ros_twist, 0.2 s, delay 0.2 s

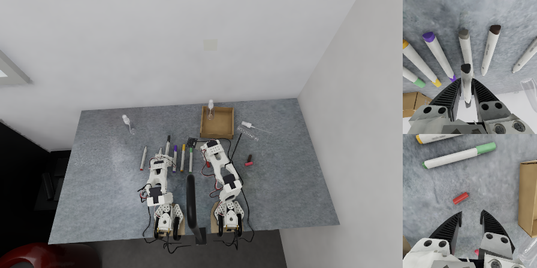R 211 -51 79, 17 5 -98, 93 -32 14, 24. L 213 140 49, 51 4 -86, 11 99 11, 11. Camera -135 -18 891, 48 0 -88, -4 -100 -2

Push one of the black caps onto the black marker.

right_twist: {linear: {x: -0.021, y: 0.017, z: -0.049}, angular: {x: -0.28, y: 0.15, z: 1.96}}
right_gripper: {position: 0.024}
left_twist: {linear: {x: -0.040, y: 0.119, z: -0.022}, angular: {x: 0.16, y: 0.31, z: 0.09}}
left_gripper: {position: 0.000}
